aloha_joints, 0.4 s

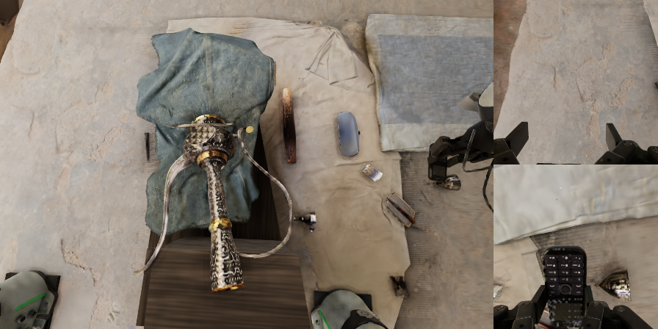R joints -4 23 -26 -118 5 125 -22, 452 -739 91, -25 2 -97, -16 -99 2, 46. L joints 4 -64 7 -162 2 125 7, 345 528 381, 46 -1 -89, 0 -100 1, 88. Camera 297 -196 685, 20 3 -98, 5 -100 -2
[0.065, -1.121, 0.115, -2.835, 0.039, 2.174, 0.115, 1.00, -0.063, 0.399, -0.452, -2.068, 0.080, 2.184, -0.390, 0.52]

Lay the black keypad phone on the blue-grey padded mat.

[0.065, -1.121, 0.115, -2.835, 0.039, 2.174, 0.115, 1.00, -0.078, 0.564, -0.384, -1.839, 0.148, 2.101, -0.386, 0.07]
